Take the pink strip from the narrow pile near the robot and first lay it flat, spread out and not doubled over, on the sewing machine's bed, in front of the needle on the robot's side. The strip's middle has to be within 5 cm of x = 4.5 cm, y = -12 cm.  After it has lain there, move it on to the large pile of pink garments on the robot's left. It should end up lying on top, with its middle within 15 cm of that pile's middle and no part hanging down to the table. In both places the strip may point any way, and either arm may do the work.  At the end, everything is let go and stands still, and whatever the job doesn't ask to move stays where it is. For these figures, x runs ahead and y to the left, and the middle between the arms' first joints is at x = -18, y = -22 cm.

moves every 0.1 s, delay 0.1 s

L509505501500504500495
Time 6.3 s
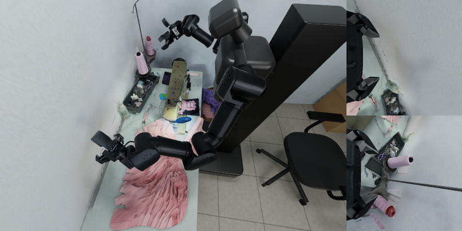C558 R467673523421557478474500597106e583657503 L416673316429556543551498586107e532657311

L519509501499509500495
L528515500499512500491
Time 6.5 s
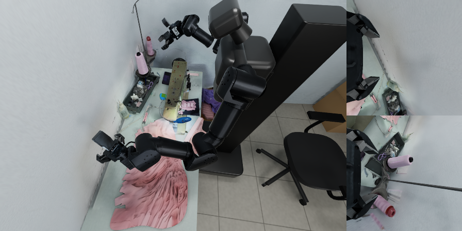C558 R467673523421557478474500597106e583657503 L418673317431555546554498584105e533657310

L531517500499514500493
L533520500498514499490
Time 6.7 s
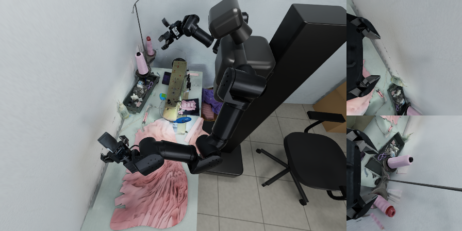C558 R467673523421557478474500597106e583657503 L423676317435555552562499578100e538657307

L533520499498514499493
L534519500499514499490
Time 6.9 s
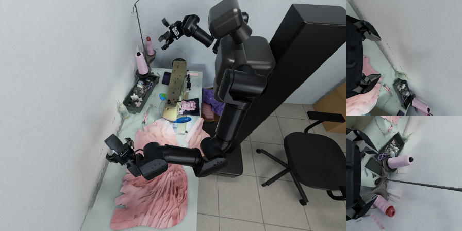C558 R467673523421557478474500597106e583657503 L430679318441556558570500571094e542658305

L534519499499514499493
L533520499498514499490
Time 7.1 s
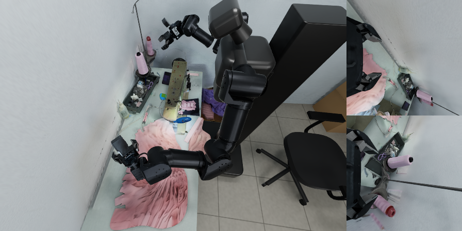C558 R467673523421557478474500597106e583657503 L434681318446556563576500565090e546657303

L533520499498513499493
L533519500499514499490
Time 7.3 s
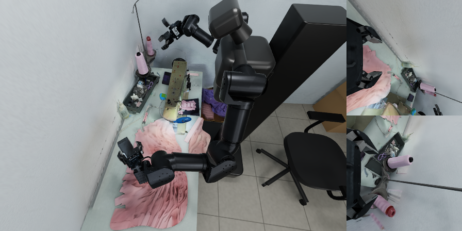C558 R467673523421557478474500597106e583657503 L443686318454557568584501555083e550657300

L534519500499514499493
L533519499498514499490
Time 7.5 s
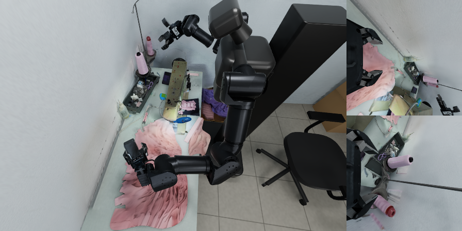C558 R467673523421557478474500597106e583657503 L449689319462558572589501546077e553656299

L533518499499514499493
L533518500499514499490
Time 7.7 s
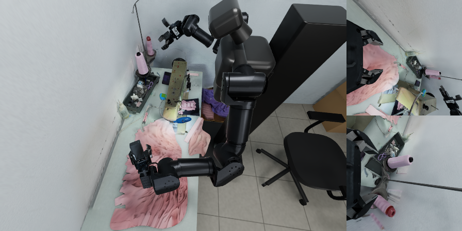C558 R467673523421557478474500597106e583657503 L456692319469558575593502536072e555656298

L533519501499514499493
L533519503499514499491
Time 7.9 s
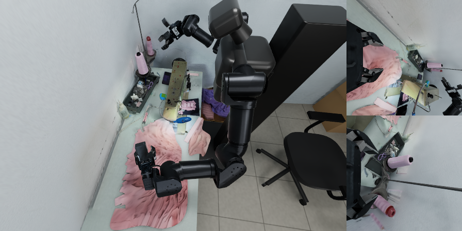C558 R467673523421557478474500597106e583657503 L462695319477559577596502527067e557655297

L533518503499514499494e508491489
L533517504499514499492e508489487
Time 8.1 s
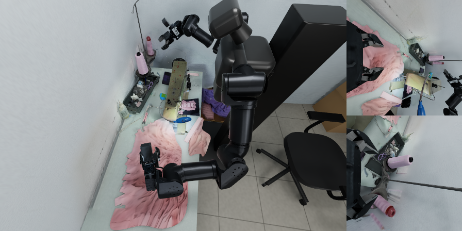C558 R467673523421557478474500597106e583657503 L467698320483560579598502519063e558655296

L534519503498514499494
L535519506498514499492
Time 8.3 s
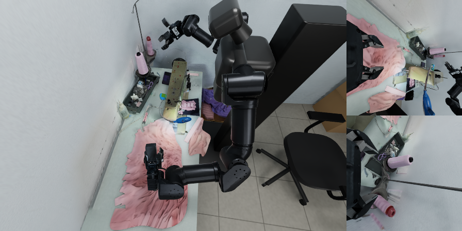C558 R467673523421557478474500597106e583657503 L473701321491560580600503509058e560653294

L534518507498513499495
L533517508499513499494e504489489
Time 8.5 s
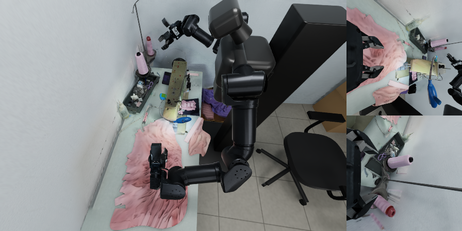C558 R467673523421557478474500597106e583657503 L481705322501561579600503497053e561652293

L533516509499513499500e502486487
L534517509498514498495
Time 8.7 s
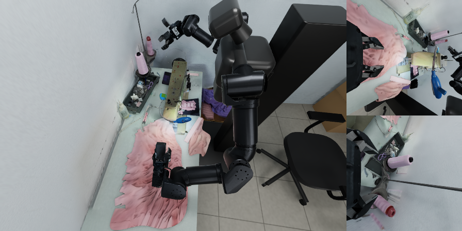C558 R467673523421557478474500597106e583657503 L487708324508561578599503488050e562651291

L533516512499513498500
L531515514499512499500
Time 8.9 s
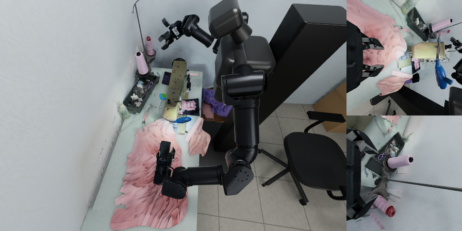C558 R467673523421557478474500597106e583657503 L494711326516562577598502478047e563649290

L531514517499512500500e503492493
L530513520499512500500e501490491
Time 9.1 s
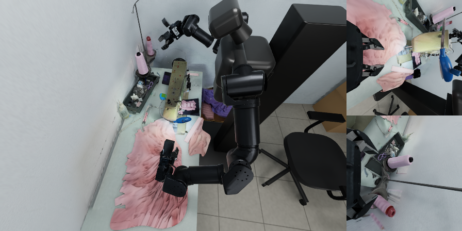C558 R467673523421557478474500597106e583657503 L499714329522563575596502470046e564649290

L530512517499511499500
L519507512500507499500
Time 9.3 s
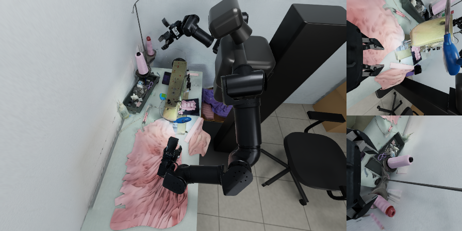C558 R467673523421557478474500597106e583657503 L505716333528564572593502463046e564647288

L515506511500505499500
L515506511499506500500
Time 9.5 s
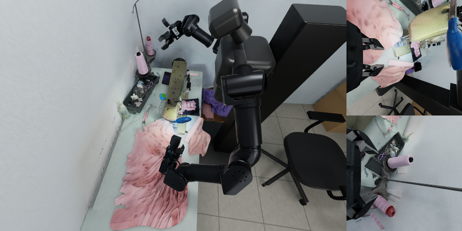C558 R467673523421557478474500597106e583657503 L508718335531564571591501459046e565647288

L516506512500506500500e499496497
L513505510500505500500e497495496
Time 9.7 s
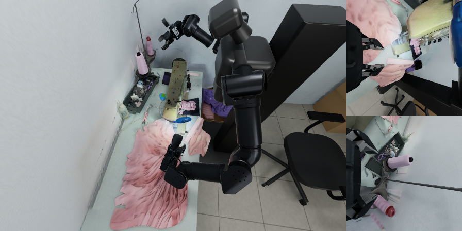C558 R467673523421557478474500597106e583657503 L511719337534564569589501455046e565647288

L508503504500503500500
L505502504500502500500
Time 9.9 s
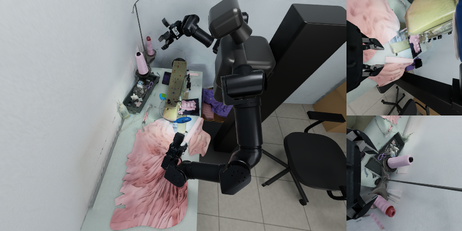C558 R467673523421557478474500597106e583657503 L513720339536564568588500453046e564646288

L506502504500503500500
L507502505
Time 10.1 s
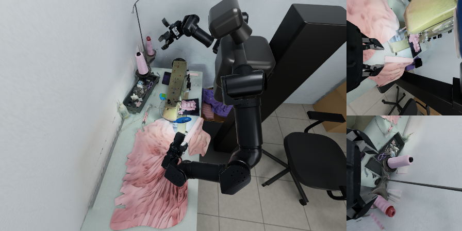C558 R467673523421557478474500597106e583657503 L514720339537564567588500452046e565646288

L506502505500503500500
L507503505
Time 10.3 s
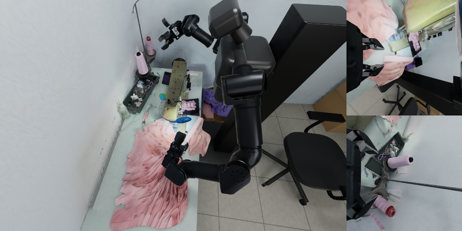C558 R467673523421557478474500597106e583657503 L515721340538564567587500450046e565647288

L507503506500503500500
L505502504e497497498
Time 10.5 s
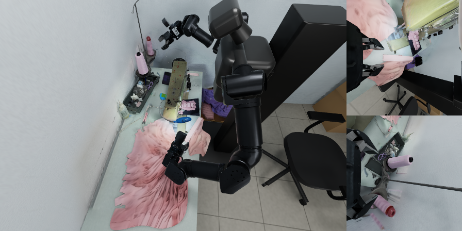C558 R467673523421557478474500597106e583657503 L517721341539564566586500449046e565647288

L502500503e497497497
hold
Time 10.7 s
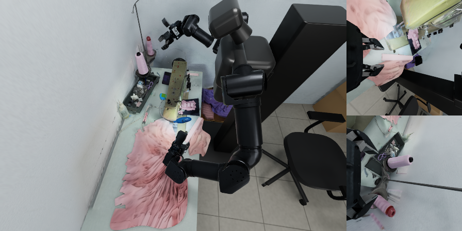C558 R467673523421557478474500597106e583657503 L518722341540564565585500448046e564647288

hold
hold
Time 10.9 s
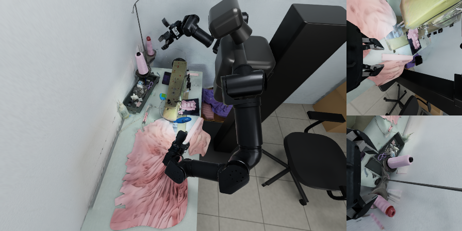C558 R467673523421557478474500597106e583657503 L517721341540564565585500448046e564646287

hold
L506505510502500499500
L512510519505500497500
L517515526506501496500
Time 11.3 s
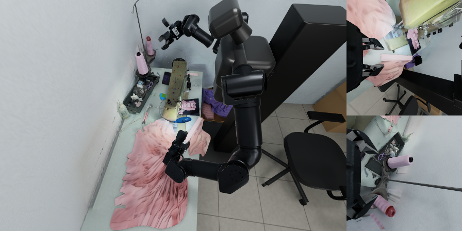C558 R467673523421557478474500597106e583657503 L519722344541563567585500448046e564647288

L517515527506501495500
L517513528506501496500
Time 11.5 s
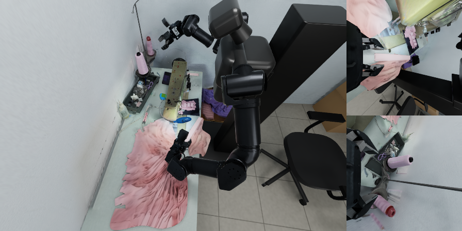C558 R467673523421557478474500597106e583657503 L522725349543559569585500447046e565651291

L516511525505500497500
L512508518503500499500
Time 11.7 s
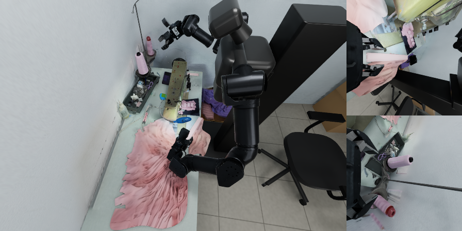C558 R467673523421557478474500597106e583657503 L525728354545555571585500447046e565654294

L510506515
L510504514
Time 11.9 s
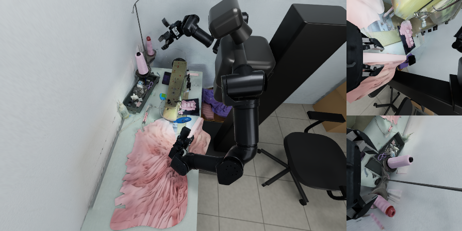C558 R467673523421557478474500597106e583657503 L527729358545553572585501447046e566655296

L510503513
L508503510
